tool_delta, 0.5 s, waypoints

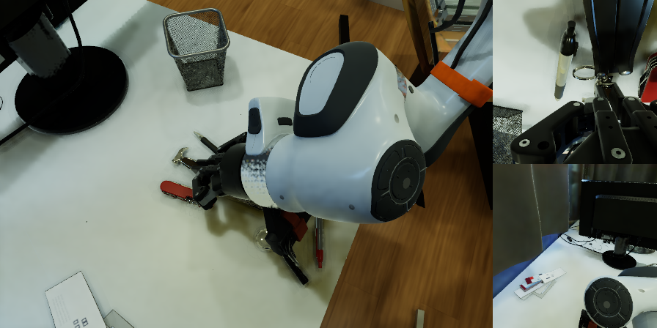R -71 524 261, -57 72 39, -56 0 -83, 11. Camera 544, 0 89 46, 100 0 0

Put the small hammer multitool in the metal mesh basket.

R467496470489509488489
